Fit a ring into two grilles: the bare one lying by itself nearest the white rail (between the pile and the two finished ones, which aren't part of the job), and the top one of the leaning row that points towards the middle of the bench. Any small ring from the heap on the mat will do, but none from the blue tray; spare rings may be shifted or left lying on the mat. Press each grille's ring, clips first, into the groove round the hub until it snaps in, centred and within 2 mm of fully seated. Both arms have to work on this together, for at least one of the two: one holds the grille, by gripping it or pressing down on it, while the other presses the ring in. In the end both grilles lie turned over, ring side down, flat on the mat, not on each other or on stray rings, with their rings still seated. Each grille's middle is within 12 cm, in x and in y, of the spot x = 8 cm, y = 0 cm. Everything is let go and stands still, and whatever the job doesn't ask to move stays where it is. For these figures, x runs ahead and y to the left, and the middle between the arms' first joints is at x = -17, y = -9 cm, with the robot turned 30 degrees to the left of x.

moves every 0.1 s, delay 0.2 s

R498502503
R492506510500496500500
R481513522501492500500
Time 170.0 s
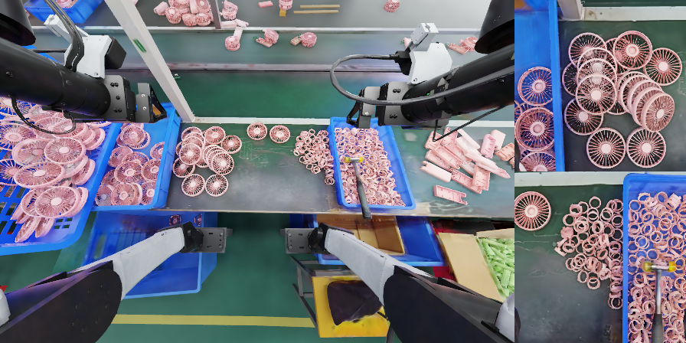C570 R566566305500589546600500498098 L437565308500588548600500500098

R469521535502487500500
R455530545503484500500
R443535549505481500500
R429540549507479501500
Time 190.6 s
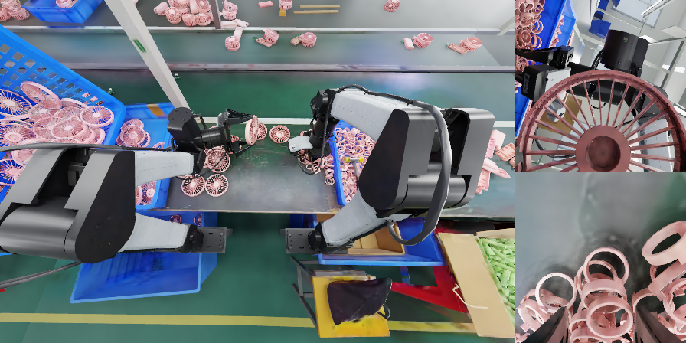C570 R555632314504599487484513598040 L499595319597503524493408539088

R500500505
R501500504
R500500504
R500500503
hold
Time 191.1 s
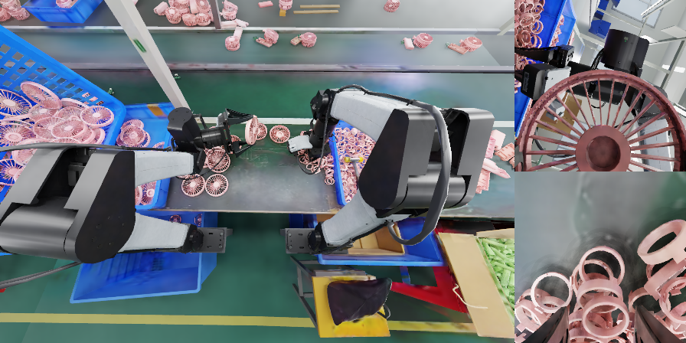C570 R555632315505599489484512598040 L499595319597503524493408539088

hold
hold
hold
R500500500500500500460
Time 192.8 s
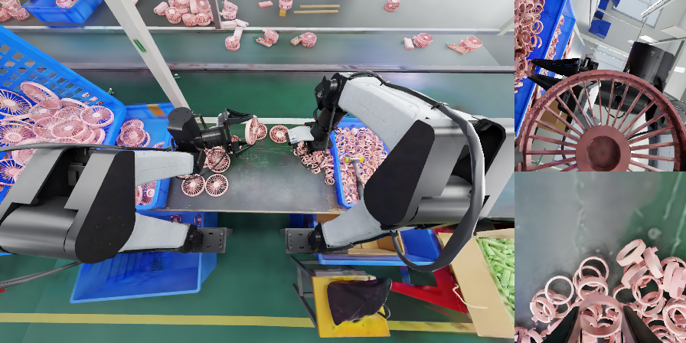C570 R547619316490599494484504599025 L499595319597503524493408539088

R451461495509504531490
R450461495509504532490
R450460497510504532490
R450458499511504532490
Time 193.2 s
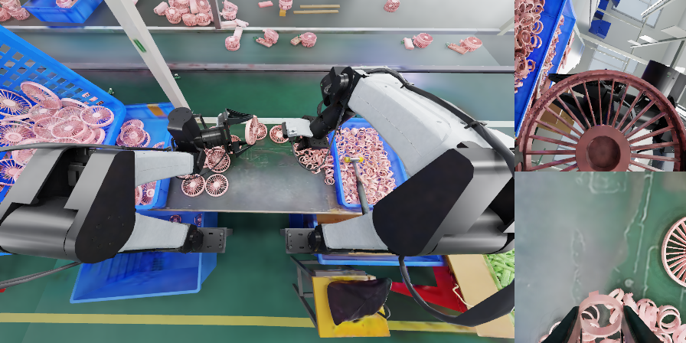C570 R536610314465594503489493599025 L499595319597503524493408539088

R451457500511504533490
R456459502512504533490
R462463504512504533490
R467468506513504533490
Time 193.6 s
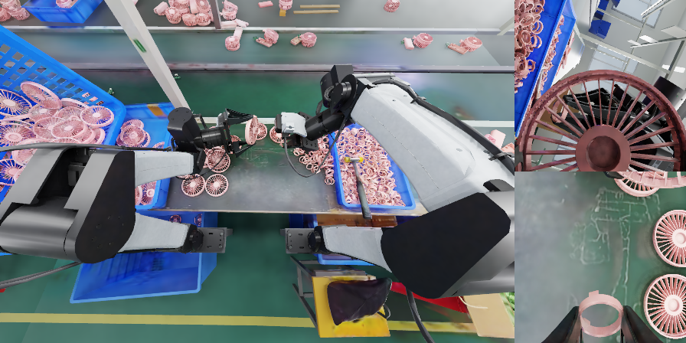C570 R523602312442581511497484599025 L499595319597503524493408539088

R470471509514503533490
R472473511515503533490
R474473514516502534490
R477471515517502534490
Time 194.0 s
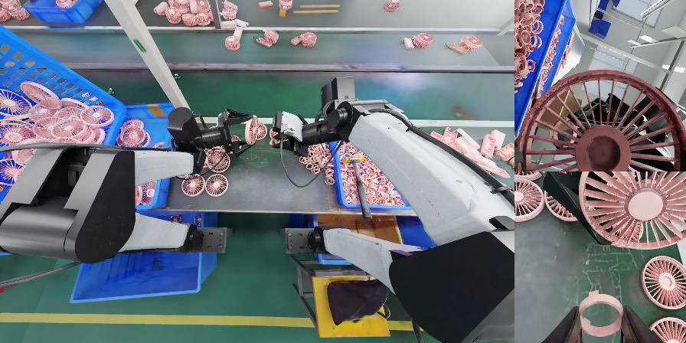C570 R515600311424562520508479597025 L499595319597503524493408539088

R479469515518502532490
R484465513518500525490
R486462512518499520490
R487462511517499516490
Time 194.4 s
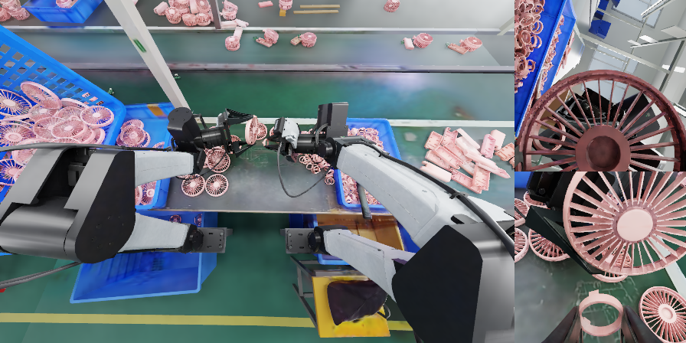C570 R509603313412539528521479595025 L499595319597503524493408539088

R489471507514498512490
R490478505510498508490
R491481505509498506490
R493484503507498504490
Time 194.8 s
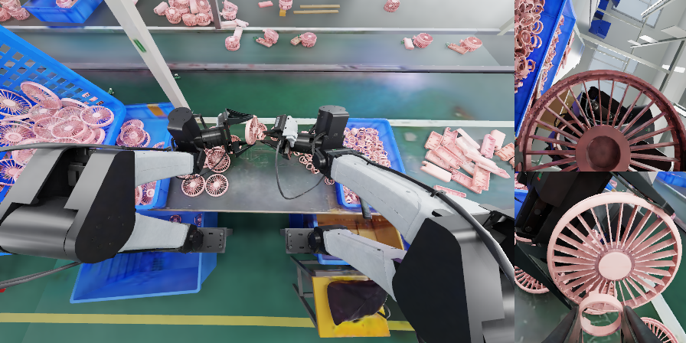C570 R506598316409524532526473593025 L499595319597503524493408539088

R496487501506499503490
R499489501506499502490
R499490501505499502490
R499490501505499502490
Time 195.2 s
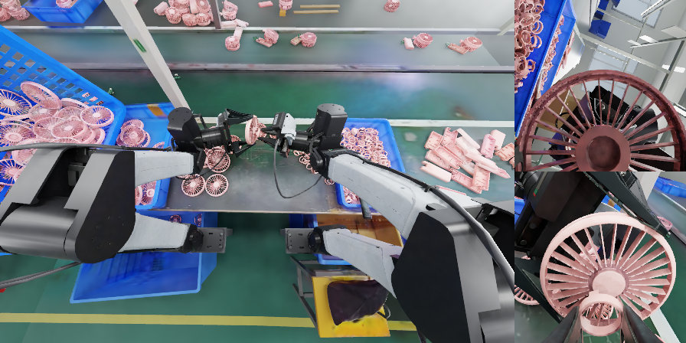C570 R504596317408521532526472592025 L499595319597503524493408539088

R499490500505499502490
R499492500505499502490
R499494499503499501490
R500496499
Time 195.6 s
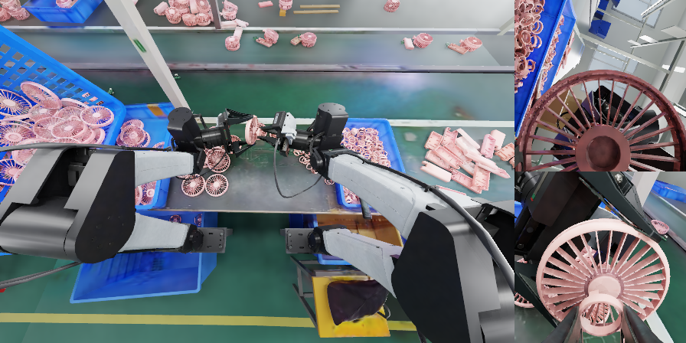C570 R504595317408519533526470592025 L499595319597503524493408539088

R500497499
R500497499
R500498500
R500498500
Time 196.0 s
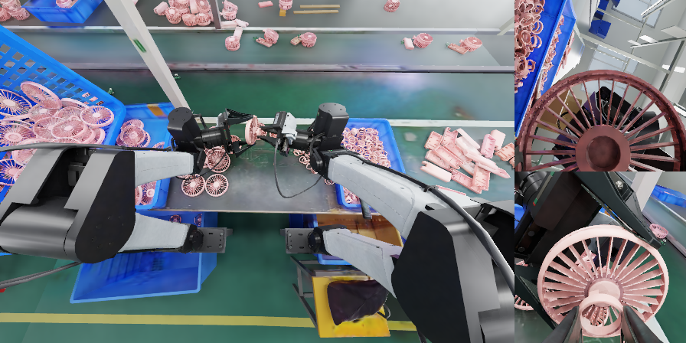C570 R504594317407518532526469591025 L499595319597503524493408539088

R500498500
R500498500
R500498500
hold
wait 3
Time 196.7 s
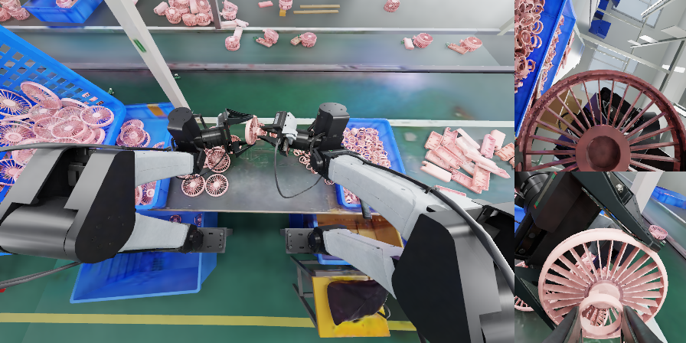C570 R504594317407518532526468591025 L499595319597503524493408539088

L502500499
L504500497500501500490
L505500497
L505500496500502500490
L506500496
L506500496500502500490
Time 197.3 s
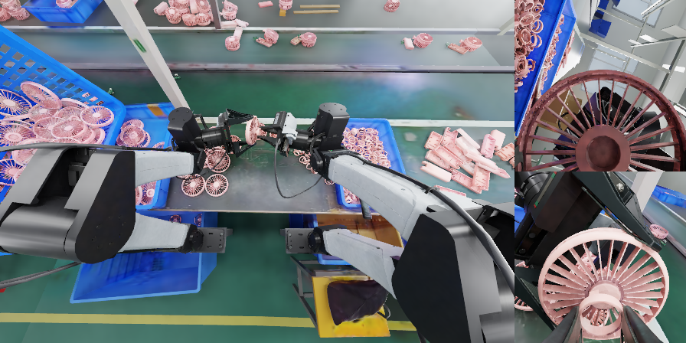C570 R504594317407518532526469591025 L500595319597503524493408539088

L505500496
L503500498
R497500502 L502500499
R495501502 L502500499
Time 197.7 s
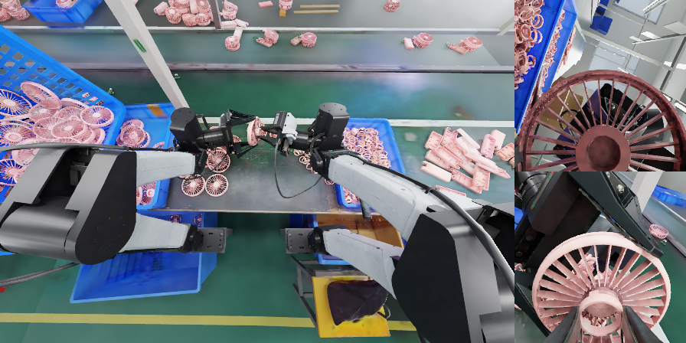C570 R504594317407518532526469591025 L501595318598503522494408539088

R495501502 L502500499
R493502502
R492503503
R493502503
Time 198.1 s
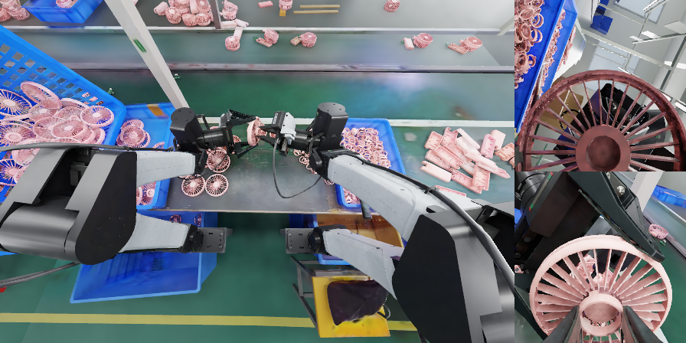C570 R503594317407519533526468591025 L501595318598503522494408539088

R494502501
R496501501
R496501501
R496501501
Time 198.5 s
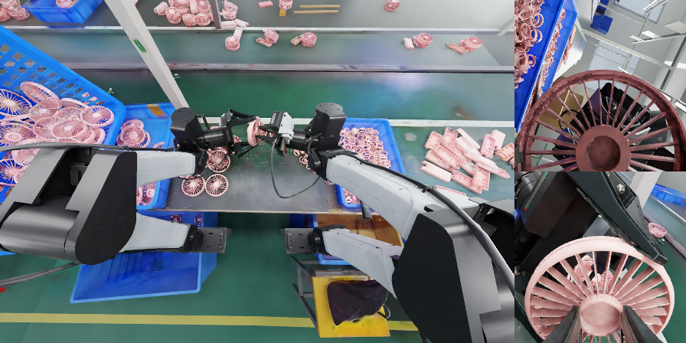C570 R502594317408519534527468591025 L501595318598503522494408539088

R496501501
R496501500
R496501499 L501500498
R497501499 L501500497
R497501498 L501500497
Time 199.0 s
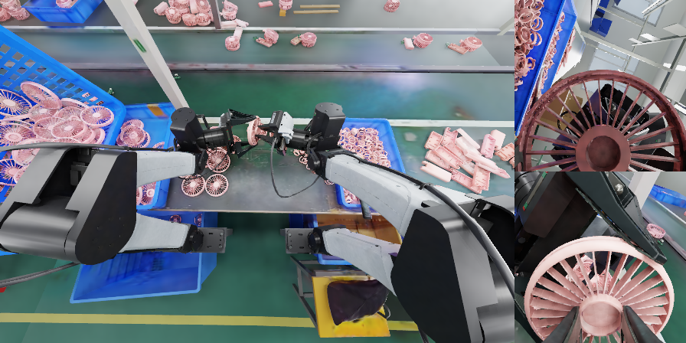C570 R502594318408518534527468591025 L501595318597503523494408539088

R497501498 L501500497
R499500497 L501500497
R502500496 L501500496
R501500496500498500514 L501500496
R501500496500498500514 L501500496
R501500496500498500513 L501500497
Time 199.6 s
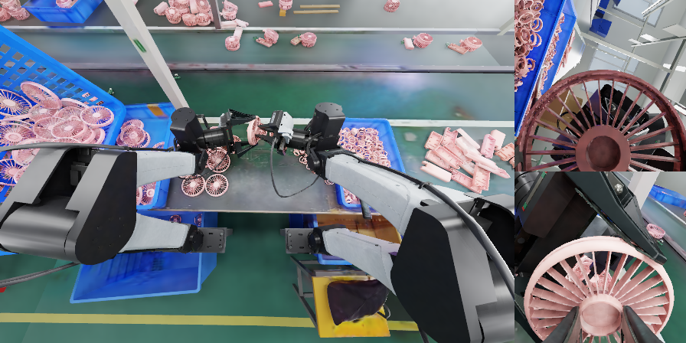C570 R502594318408518534527468591025 L501595319597503523494408539088

R500501495
R500501495
R500501495
R512500491
R523498487
R535503487497498497500 L499506494503500508490
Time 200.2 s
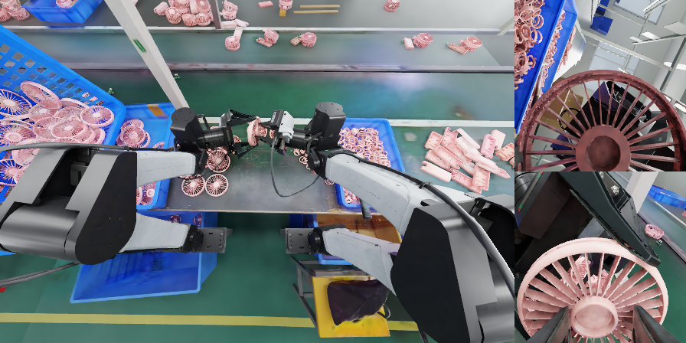C570 R502594318408518534527467590038 L501595318598503522494408539088

R543509489495498493500 L496512490506499516490
R543518492492497489500 L494516486509498522490
R542524490490496487500 L494519484511498526490
R540533486486495486500 L493528483509497528490
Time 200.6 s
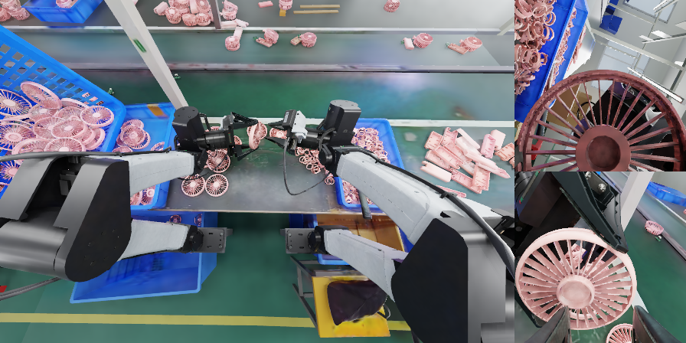C570 R511593318408521533525466591038 L502596315598509520501407537088

R540539481484495486500 L492535482507497530490
R540537478484495486500 L490534481507497531490
R540534477485496486500 L489530483508497531490
R541532477485496485500 L487527484510497531490
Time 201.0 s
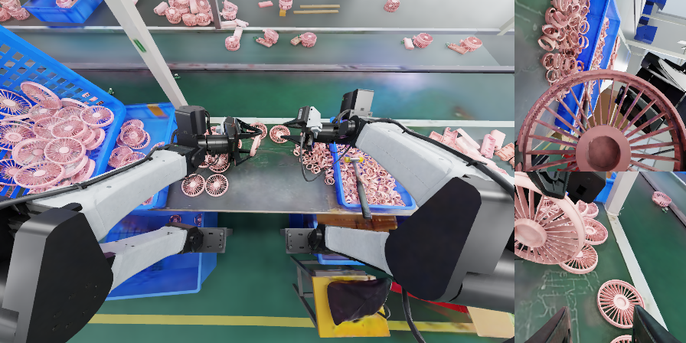C570 R524598321411536530519469593038 L502601310593530522524407528088

R540530478485495485500 L487525485511497531490
R539528479484495485500 L486525486511497531490
R538526479484495486500 L485525486511496531490
R535523478484496486500 L483526487510496531490
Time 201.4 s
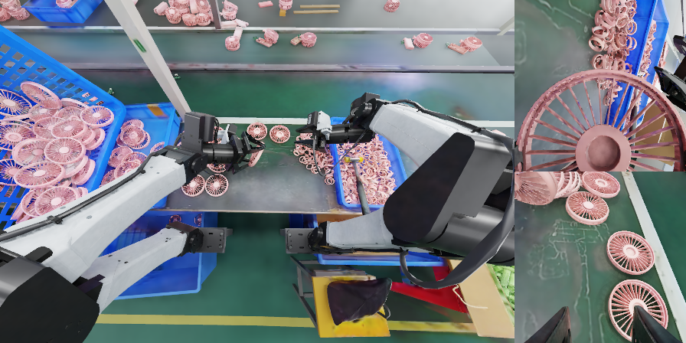C570 R537606321418551524512474596038 L502608303582552524549415520088

R533522478484496486500 L481528486510495531490
R530519478483497486500 L479530486509494532490
R529518479483497487500 L478531486510494532490
R525519478482498487500 L477530489510494532490
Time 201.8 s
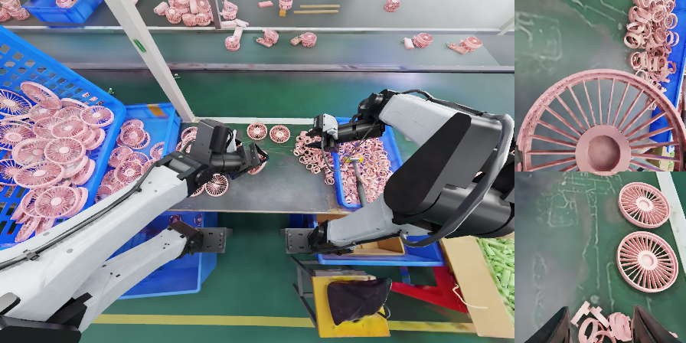C570 R547612321426565518505480598038 L502613298566569530570429510088

R522521477482498487500 L476529492511493532490
R515522476481498487500 L475528497511493532490
R510522477481498487500 L475528501511492532490
R505521478481499487500 L474528505511492532490
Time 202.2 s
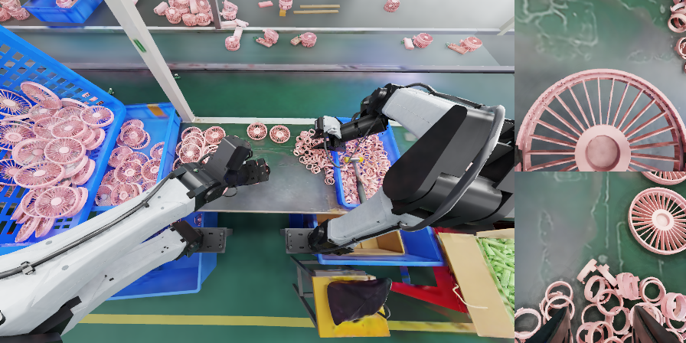C570 R554617321437577511501487599038 L502620292547581536586449502088

R502520478482499486500 L475524507512492532490
R502518480482500486500 L477516510513492531490
R504517481483501486500 L480510512513492528490
R506514481485502490500 L482502513512492521490
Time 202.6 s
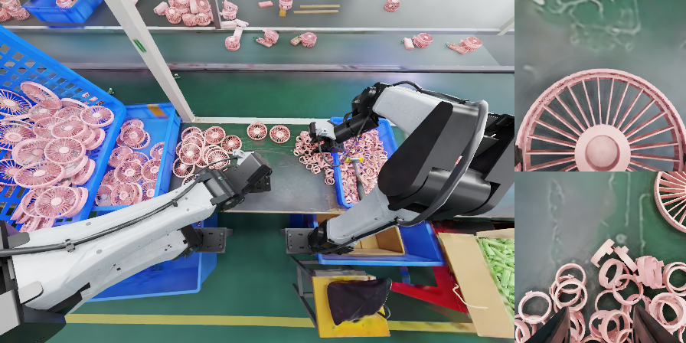C570 R554623320449586501496496600038 L500629290522588543597476498088

R506512482487502493500 L482500512510493515490
R506510482489502495500 L482501510508493512490
R504509482489502496500 L484501508506494509490
R502510481490501498500 L486503506505495507490
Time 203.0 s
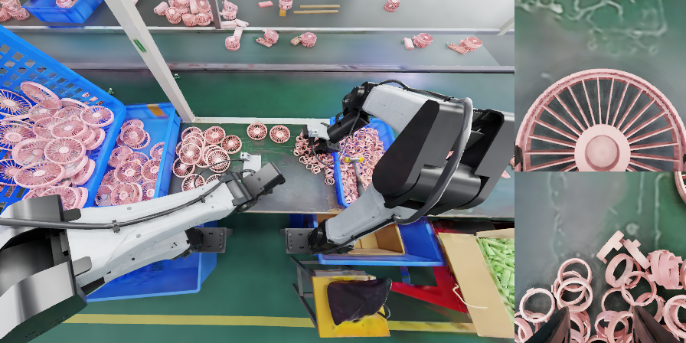C570 R554626319458591496496503600038 L499632291506586550600494499088

R501511480490501499500 L488503506504496505490
R502510480490501500500 L488502506504496505490
R501509478490501501500 L488503505503496505490
R501508477490501501500 L487501504503496505490
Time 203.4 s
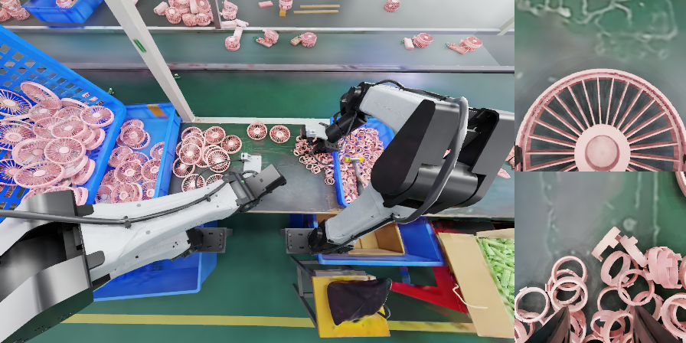C570 R554627320461592496497503600038 L498633292503586552600497500088

R501507477490501501500 L487501504503496505490
R501506477490501501500 L487500504503496505490
R502506478490501501500 L487501503503497505490
R502505479490501501500 L488501502502497504490
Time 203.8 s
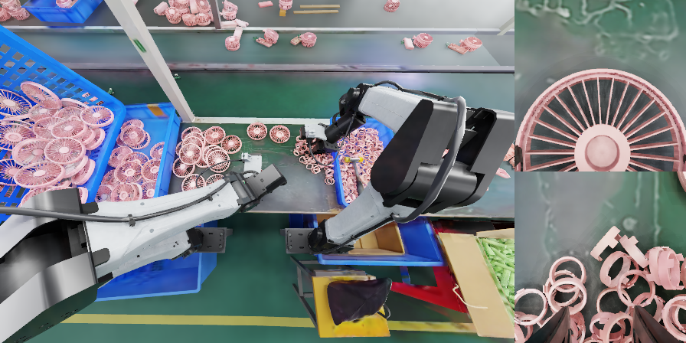C570 R554628320461592495497504600038 L498633293502585552600497501088

R501502484492500501500 L489502501501498504490
R501501488495500501500 L491502500500498503490
R501500493 L494502499
R501500497 L497502498
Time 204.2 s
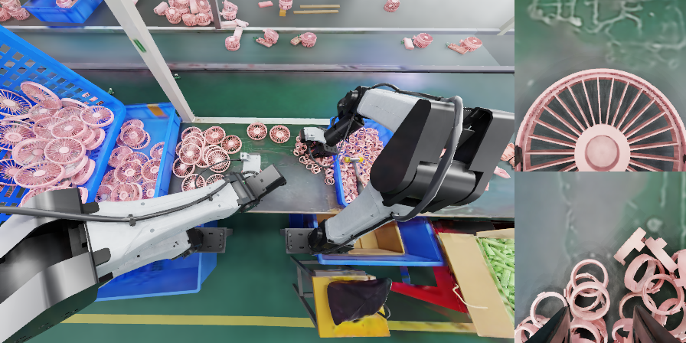C570 R554629316461591489497510599038 L496633293499584555600500502088

L499501498
R500499502 L499501499
R500499502
R500499502
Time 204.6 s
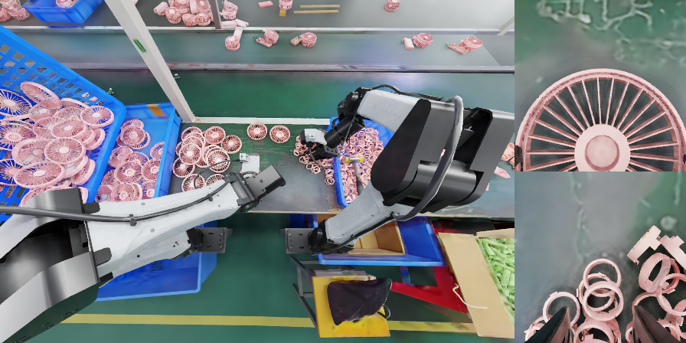C570 R554629314460591487497513599038 L495633293497584554600501503088

R500499502
R500499502
hold
hold
R501499502
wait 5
R500503501 L501502500
R500506501501500501500 L501504500
R499506501 L501504500
R498509499 L502506500
R496511497 L502507500
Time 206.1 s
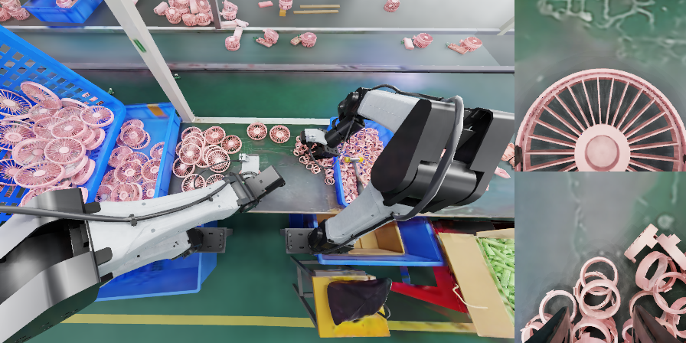C570 R554630315460591488497511599038 L495634293497584554600501503088

R495513496 L501509500
R494513497 L501509500
R494511497 L502506500
R495509497 L503504501
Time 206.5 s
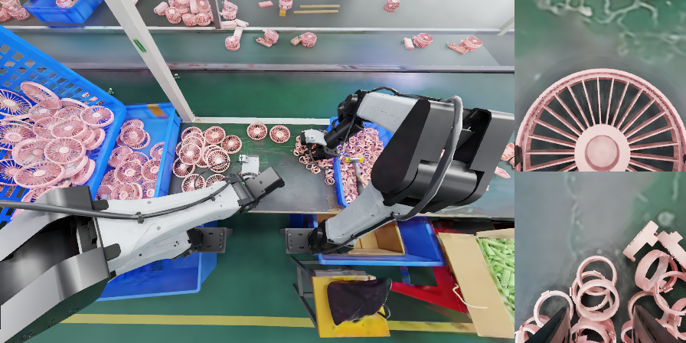C570 R554631315461591489497510599038 L495635293497584554600502503088

R496507497 L503502501
R496506497498501502500 L502502501
R496506497498501502500 L501502500
R496505497498501502500 L501502500
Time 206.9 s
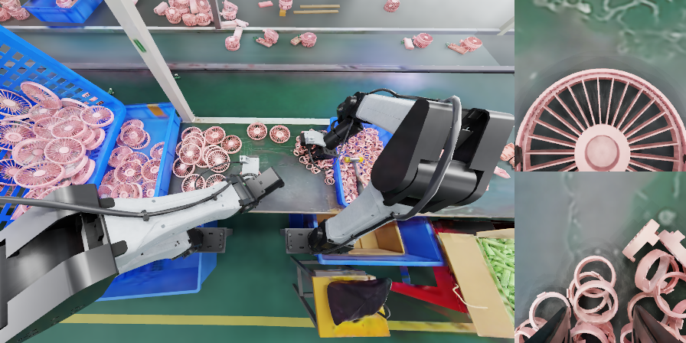C570 R554632315461591490497510599038 L495636293497584554600501503088

R497503498
R498501500
hold
hold
